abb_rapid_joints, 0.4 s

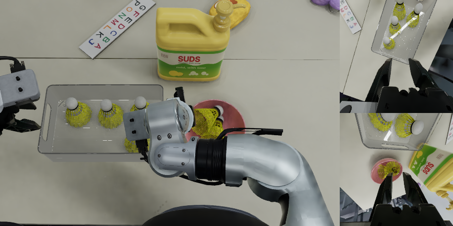R joints -98 -6 82 14 -23 77 82, 323 27 129, 40 -12 -91, 90 22 37, 21. L joints -53 78 -31 31 -16 14 -87, 294 300 151, 17 -39 -90, -92 -39 0, 36. Camera 77 31 742, 38 3 -92, 8 -100 0
T_ROB_R: MoveAbsJ [-98.3,-6.1,82.4,14.3,-22.7,77.0,82.5], vmax, fine, tool0;
T_ROB_R: g_MoveTo 20.9;
T_ROB_L: MoveAbsJ [-53.3,78.0,-31.4,31.3,-16.4,13.8,-86.7], vmax, fine, tool0;
T_ROB_L: g_MoveTo 36.0;

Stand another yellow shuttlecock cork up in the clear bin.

T_ROB_R: MoveAbsJ [-101.7,-4.7,89.6,18.1,-16.4,78.6,77.8], vmax, fine, tool0;
T_ROB_R: g_MoveTo 19.9;
T_ROB_L: g_MoveTo 36.9;
